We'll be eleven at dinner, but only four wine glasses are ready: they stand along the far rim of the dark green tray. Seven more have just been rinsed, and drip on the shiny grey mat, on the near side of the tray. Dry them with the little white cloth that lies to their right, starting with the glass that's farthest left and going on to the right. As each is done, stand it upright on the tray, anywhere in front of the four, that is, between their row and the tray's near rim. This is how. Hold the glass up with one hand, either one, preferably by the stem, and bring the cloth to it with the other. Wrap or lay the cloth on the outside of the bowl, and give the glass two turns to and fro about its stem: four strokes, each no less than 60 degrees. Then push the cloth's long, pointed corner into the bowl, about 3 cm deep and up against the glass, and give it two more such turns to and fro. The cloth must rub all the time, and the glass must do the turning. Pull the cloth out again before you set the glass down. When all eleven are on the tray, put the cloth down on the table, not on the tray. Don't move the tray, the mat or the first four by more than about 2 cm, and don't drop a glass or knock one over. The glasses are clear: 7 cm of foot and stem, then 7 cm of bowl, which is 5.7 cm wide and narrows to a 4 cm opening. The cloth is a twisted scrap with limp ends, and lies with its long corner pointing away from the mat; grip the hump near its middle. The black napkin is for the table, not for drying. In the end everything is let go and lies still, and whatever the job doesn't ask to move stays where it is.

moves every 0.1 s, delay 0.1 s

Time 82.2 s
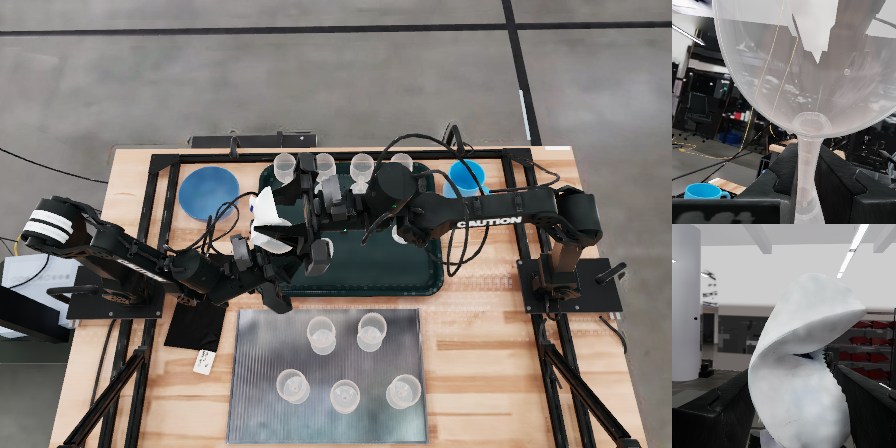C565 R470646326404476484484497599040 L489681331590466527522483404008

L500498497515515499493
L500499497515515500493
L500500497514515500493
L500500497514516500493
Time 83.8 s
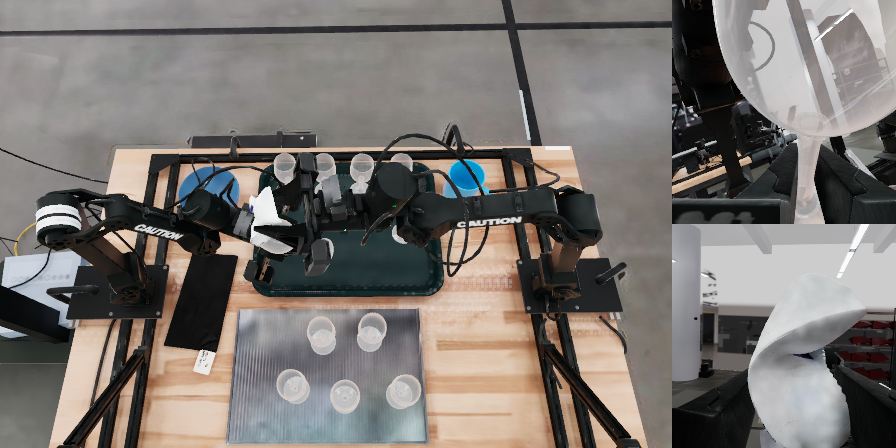C565 R470646326404476484484497599040 L490681328586470459468531411008

L501499503485485500493
L500499503485484500493
L500499504485484500493
L500499504485484500493
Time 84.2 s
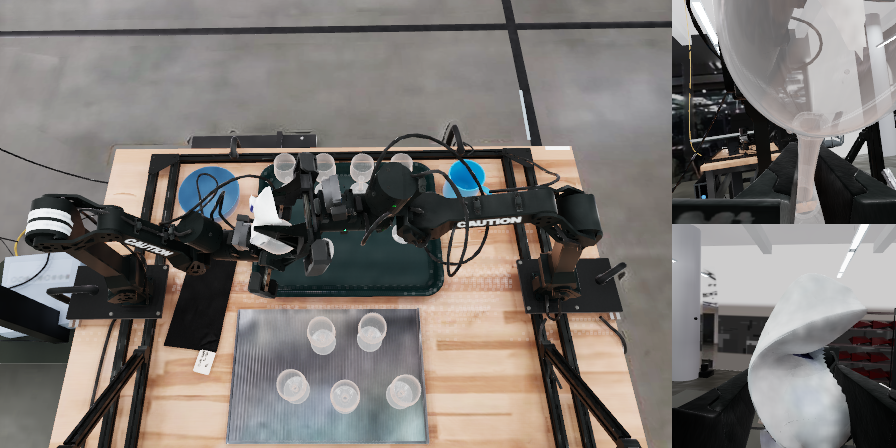C565 R470646326404476484484497599040 L490681329592465485489512401008

L500499504485484500493
L499500504485484500493
L499500503485485500493
L499499503485484500493
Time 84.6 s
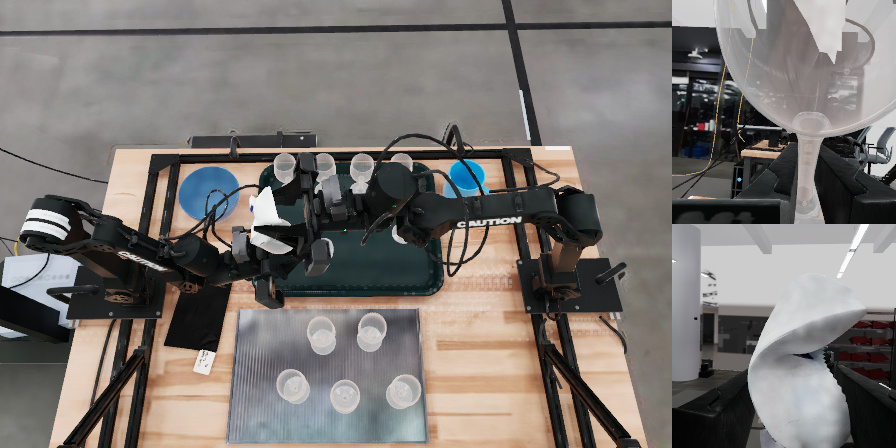C565 R470646326404476484484497599040 L489681330593464513511493401008

L499499503485484500493
L499500503485484500493
L500500503485485499493
L499501503485485500493
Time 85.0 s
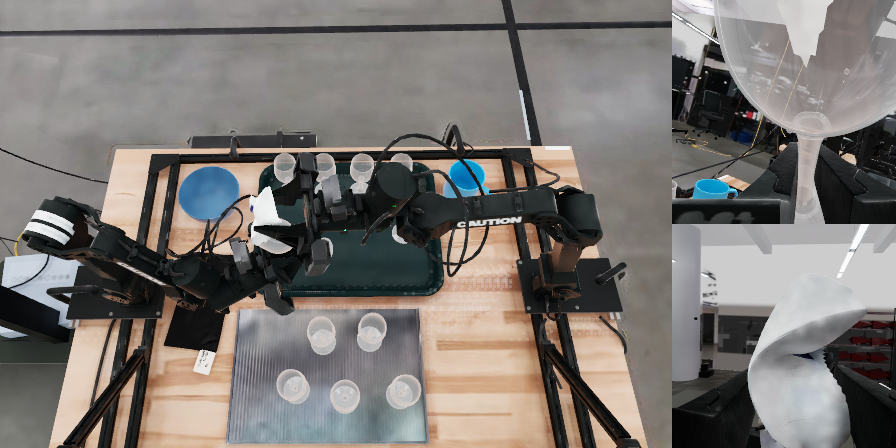C565 R470646326404476484484497599040 L489681331587469539532474409008

L499501503485485500493
L499500502490490500493
L500499500496497499493
hold
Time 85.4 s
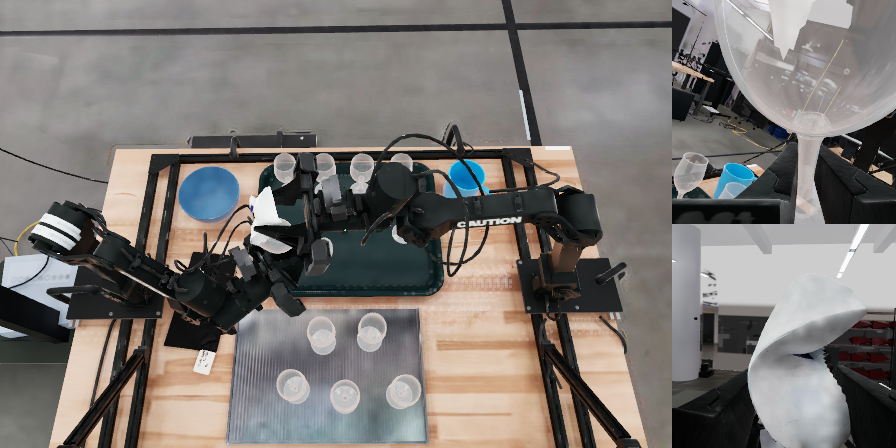C565 R470646326404476484484497599040 L488681332578476557546461421008

hold
hold
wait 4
R504478500
R507457500
